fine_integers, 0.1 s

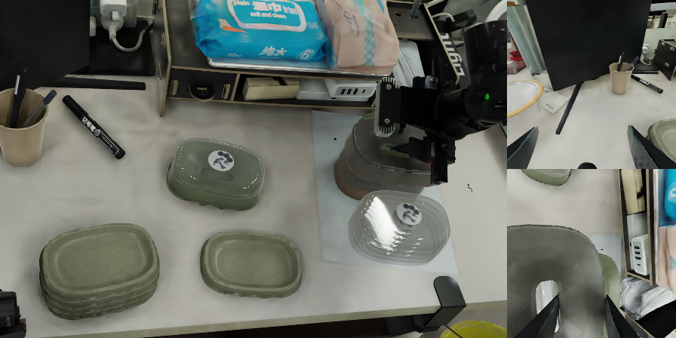R 433 -251 153, 45 22 -86, 89 -15 43, 41. L 244 328 142, 98 13 -13, 12 -99 -4, 88. Camera -105 192 772, 59 -27 -76, -17 -96 21
43295,-25139,15288,21523,19464,7552,4059,24366,32849,14238,-22762,-977,-19991,8780

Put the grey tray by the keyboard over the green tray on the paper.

43876,-26367,15270,21614,19364,7628,2624,24368,32831,14263,-22761,-971,-20004,8780
